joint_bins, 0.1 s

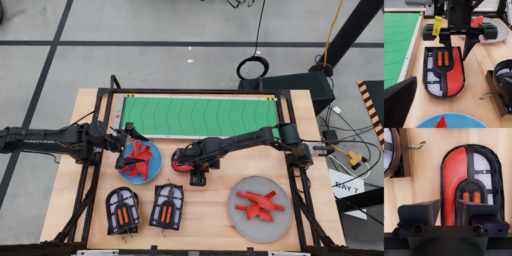R joints 6 124 95 -51 -1 -171, -48 -4 60, -3 21 -98, 100 -5 -4, 27. L joints 3 32 21 -12 8 2, -12 191 189, -9 -92 -38, -100 9 2, 79. Camera -299 3 1034, 41 1 -91, 1 -100 0

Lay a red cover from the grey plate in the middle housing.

128 128 128 128 128 128 105 128 128 128 128 128 128 255
